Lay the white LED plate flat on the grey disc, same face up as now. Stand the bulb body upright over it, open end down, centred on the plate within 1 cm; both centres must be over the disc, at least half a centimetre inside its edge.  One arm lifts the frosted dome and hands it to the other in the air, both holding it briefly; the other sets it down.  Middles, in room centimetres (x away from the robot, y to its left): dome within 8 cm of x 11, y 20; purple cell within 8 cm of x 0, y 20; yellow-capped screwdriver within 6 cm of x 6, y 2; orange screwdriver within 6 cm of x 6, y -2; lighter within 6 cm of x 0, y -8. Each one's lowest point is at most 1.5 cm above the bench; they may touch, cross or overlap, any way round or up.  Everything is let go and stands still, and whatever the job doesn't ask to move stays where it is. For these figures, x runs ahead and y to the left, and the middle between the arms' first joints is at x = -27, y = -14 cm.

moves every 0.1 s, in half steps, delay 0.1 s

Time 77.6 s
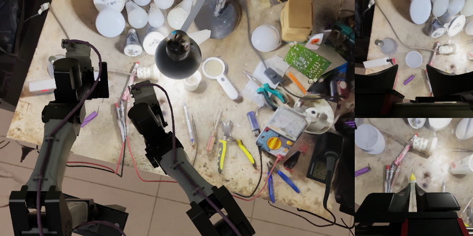C578 R476774320480566573596499528013 L437756339503570572600499497087

R485526514505508503490
R489516507501506503490
R490508506
R490504506
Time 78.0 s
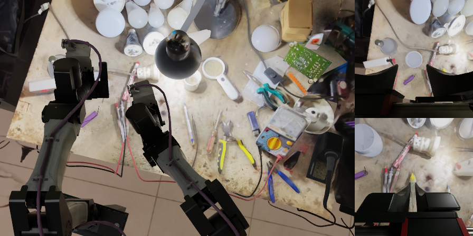C578 R475778321481564574597499526013 L437756339503570572600499497087

R490504506
R490504506
R490504506
R491498507
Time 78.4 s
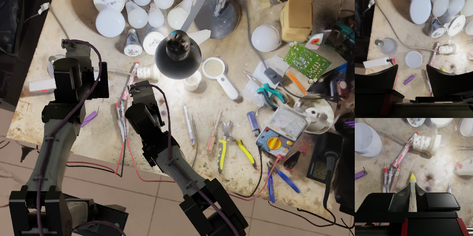C578 R475779321481565574597499525013 L437756339503570572600499497087

R494498506
R497496505
hold
hold
